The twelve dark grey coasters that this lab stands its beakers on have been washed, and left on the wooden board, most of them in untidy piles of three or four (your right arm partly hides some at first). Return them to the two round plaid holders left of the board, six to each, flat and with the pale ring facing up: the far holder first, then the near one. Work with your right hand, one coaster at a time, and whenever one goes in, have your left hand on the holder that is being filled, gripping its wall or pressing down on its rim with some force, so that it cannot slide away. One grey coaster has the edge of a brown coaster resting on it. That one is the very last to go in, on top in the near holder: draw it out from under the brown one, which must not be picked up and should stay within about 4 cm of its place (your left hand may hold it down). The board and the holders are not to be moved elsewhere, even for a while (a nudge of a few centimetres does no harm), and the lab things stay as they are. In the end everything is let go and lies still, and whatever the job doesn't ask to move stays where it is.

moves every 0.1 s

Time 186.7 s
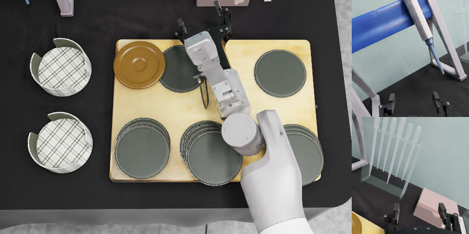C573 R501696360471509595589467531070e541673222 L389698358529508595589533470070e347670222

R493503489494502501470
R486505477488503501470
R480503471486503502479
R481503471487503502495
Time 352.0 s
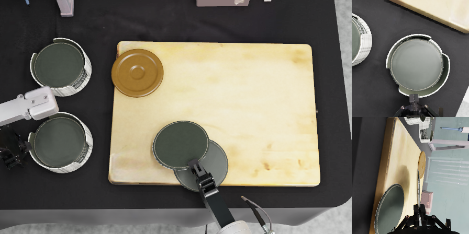C573 R496703288457535583484406531003e569632189 L419714296524596511541500409000e338610267

R463496505501489500498
R462496505500489501498
R463496506501489501498
R463496506501489501498
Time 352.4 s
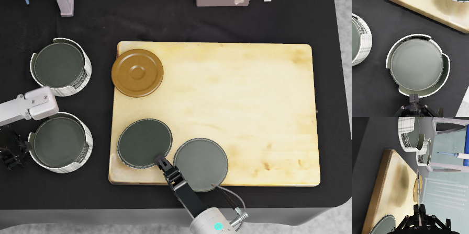C573 R481702290444535575479406528003e567640192 L419714296524596511541500409000e338610267

R465498506500489501498
R465497506501489501498
R466498507501489500498
R465498506500489500498
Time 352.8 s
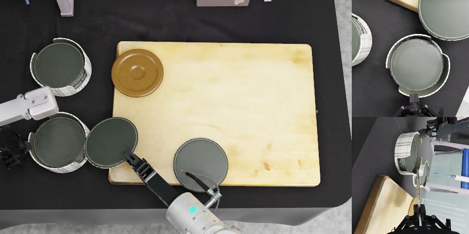C573 R466702291432535565475406524003e563650196 L419714296524596511541500409000e338610267

R465497507501489501498
R479498505501494501498
R482500505500495500498
R479502503500494500498
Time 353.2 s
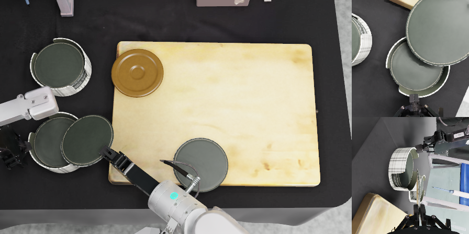C573 R456701293426534557473406521003e559657200 L419714296524596511541500409000e338610267

R478499504501493500498
R488500502500496500498
R491501502500497500498
R489503501499497500498
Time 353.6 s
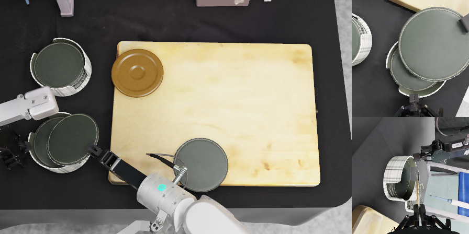C573 R451701294422534553471406519003e556661203 L419714296524596511541500409000e338610267

R489503502500497500498
R491502502500497500498
R493502501
R493502501500498500498
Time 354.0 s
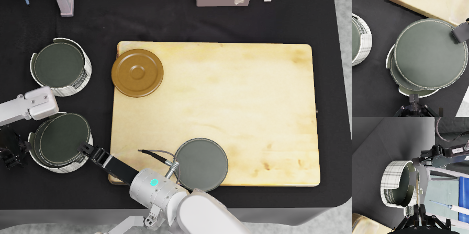C573 R447701294420534550471406518003e554664205 L419714296524596511541500409000e338610267

R492502500500497500498
R493502501
R496502501
R499502500
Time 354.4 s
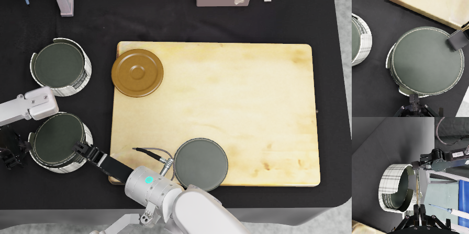C573 R445702295419534548470406517003e552665207 L419714296524596511541500409000e338610267

hold
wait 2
R499504499 L499503499
R498506498 L499505498
R494511501 L499505498
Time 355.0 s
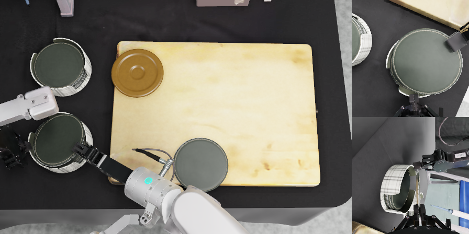C573 R445703294419534548470406517003e552666207 L419714296524596511541500409000e338610267

R491515504 L499505498
R492512504 L499505498
R495507502 L499505498
R498505501500499500518 L499505498
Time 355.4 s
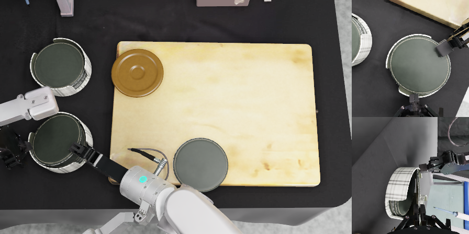C573 R442707296419534548470406517004e549668208 L419714296524596511541500409000e338610267

R499505500500499500518 L499505498
R502504500500500500514 L499505498
R503503498 L499505498
R509501494 L499505498
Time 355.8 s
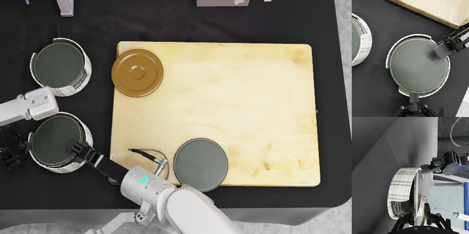C573 R443709295419534548470406517019e549668207 L419714296524596511541500409000e338610267

R514500492 L499505498
R517488491 L499505498
R517479490 L499505498
R525487490500506500500 L499505498
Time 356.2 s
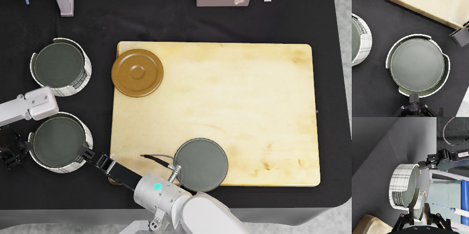C573 R450704292420534549471406518019e555662204 L419714296524596511541500409000e338610267

R532500489500512500500 L499505498
R535507485499514500500 L499505498
R535507484499514500500 L499505498
R534507484499514500500 L499505498
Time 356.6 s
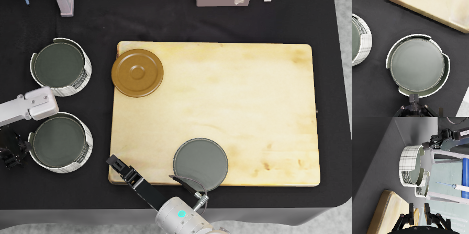C573 R464705288431534565475406523019e561652194 L419714296524596511541500409000e338610267

R534507485499514499500 L499505498
R534507485499515499500 L499505498
R534506485499515500500 L499505498
R533506485499514500500e507479491 L499502499
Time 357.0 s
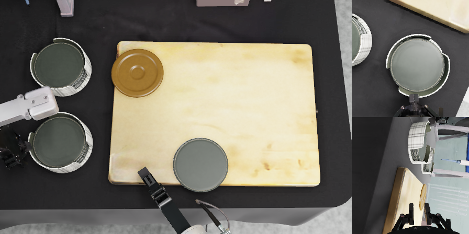C573 R478708283447534578481406528019e564644187 L419714296524596511541500409000e338610267

R534506486499514500500e506481492 L500500500
R533507485499514500500
R534507485499514500500
R531506487500513500500
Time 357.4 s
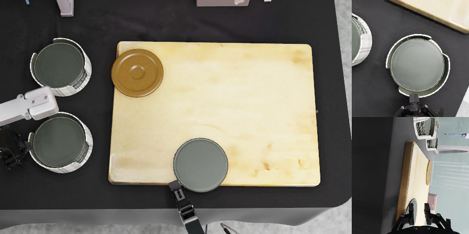C573 R491710278464534587487406531019e565638183 L419714296524596511541500409000e338610267

R527506489500511500500
R523506491499510500500
R514504495499506499500
R511502496500504499500
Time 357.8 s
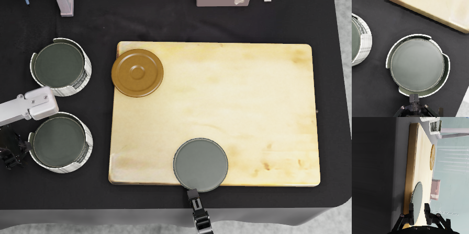C573 R499711275473534590490406533019e563637179 L419714296524596511541500409000e338610267

R512501497500505500500
R512503496499505500500
R510503496500504500500
R509502497500504500500
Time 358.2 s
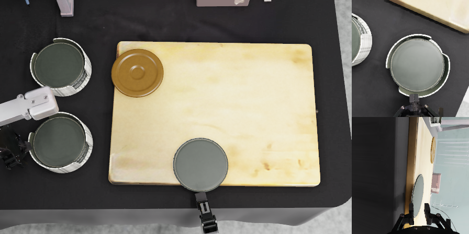C573 R502712273479534592493406533019e563636177 L419714296524596511541500409000e338610267

R509502497500504499500
R508501498500503499500
R508501498500503500500
R506501499
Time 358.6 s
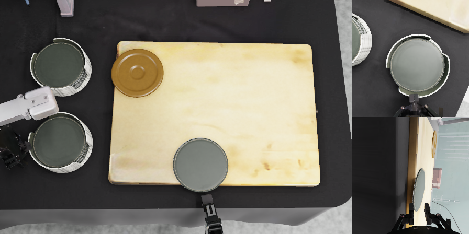C573 R505712272482534592494406533019e562636175 L419714296524596511541500409000e338610267

R504501499
R502501500
hold
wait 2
R500505505
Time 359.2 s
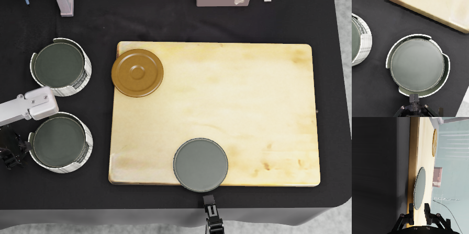C573 R506713273483534592494406534019e562636175 L419714296524596511541500409000e338610267

R499510511
R497508515
R496504517
R496501514
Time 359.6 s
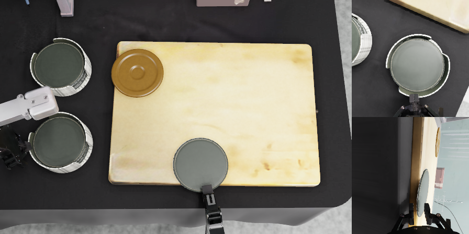C573 R505715278483534592494406534019e560641176 L419714296524596511541500409000e338610267

R497500510
R498495505
R499490502
R499484503
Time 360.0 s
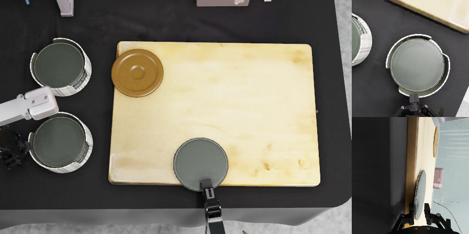C573 R505713280483534592494406534019e561641177 L419714296524596511541500409000e338610267

R498482504
R497484505500500500481
R497488505500500500481
R498487504500499501490
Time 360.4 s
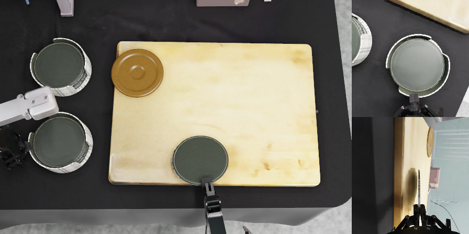C573 R504708282484535592494406534004e563638179 L419714296524596511541500409000e338610267

R498484504
R483485505501493500500
R469487506501488500500
R462490507500485500497
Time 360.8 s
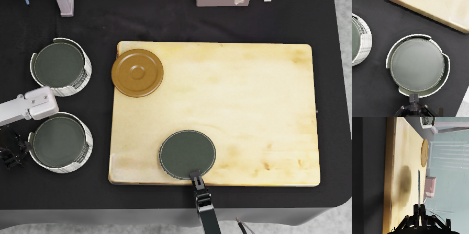C573 R497704284474535590490406533004e565637182 L419714296524596511541500409000e338610267

R462492508500485501498
R462493508501485501497
R462494509501485500497
R463496509501485500497
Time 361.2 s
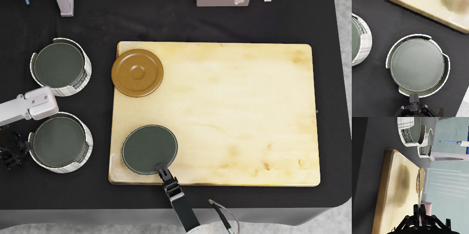C573 R482702287455535582483406531004e565641189 L419714296524596511541500409000e338610267

R463496509501485501497
R464497509501485500497
R464496509501485500497
R464495509501485501497
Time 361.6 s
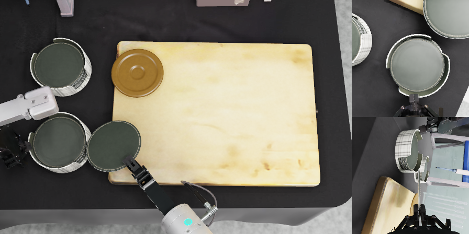C573 R467702289438535570477406526004e563649194 L419714296524596511541500409000e338610267

R464495510501485501497
R479497508501492500497
R481497507501493500497
R478500503500491500497
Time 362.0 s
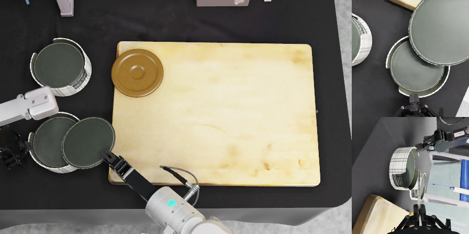C573 R457701292428535560474406523004e560656199 L419714296524596511541500409000e338610267

R478498506501491500497
R487499504501495500497
R489500503500496500497
R488502501500495500497
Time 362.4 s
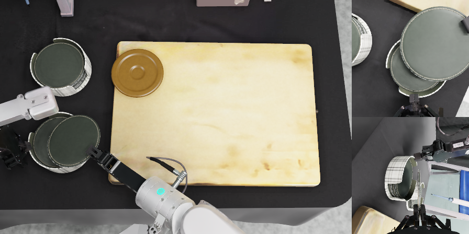C573 R451701293423535554472406520004e557660203 L419714296524596511541500409000e338610267

R488501503500495501497
R491501502500496500497
R492501502
R492501501500497500497
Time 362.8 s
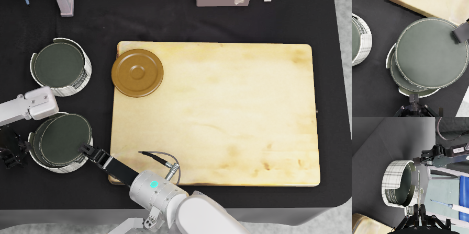C573 R447702294421534551471406518004e555663206 L419714296524596511541500409000e338610267

R492501501500496501497
R493501502500497500497
R495500501
R497500499
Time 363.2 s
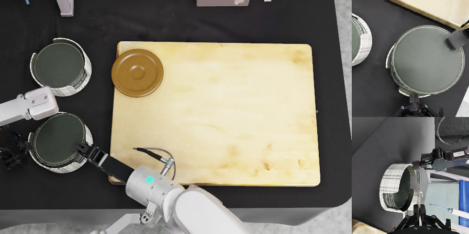C573 R445702295419534548470406517004e553664208 L419714296524596511541500409000e338610267

hold
hold
R498504499 L499503499
R497507499 L499505498
R493509502 L499505498
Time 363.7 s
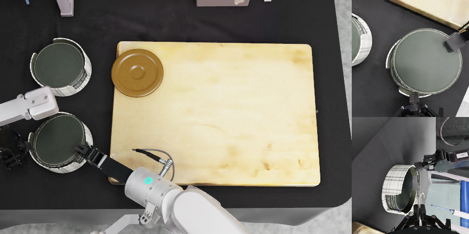C573 R444704295419535548470406517004e553665208 L419714296524596511541500409000e338610267

R491510504 L499505498
R492508503 L499505498
R495506502 L499505498
R496505500500499501517 L499505498
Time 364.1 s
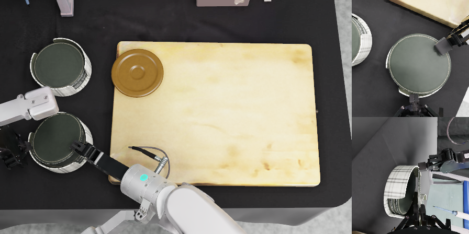C573 R442707296419534548470406517005e550667209 L419714296524596511541500409000e338610267

R497506498500499501518 L499505498
R501504499500500500514 L499505498
R503502497 L499505498
R509500494 L499505498
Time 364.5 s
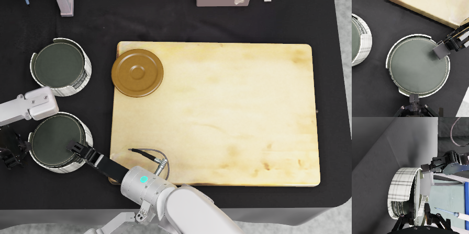C573 R443709295419534548471406517019e550667209 L419714296524596511541500409000e338610267

R514498492 L499505498
R516488491 L499505498
R517479490 L499505498
R522475494501500500521 L499505498
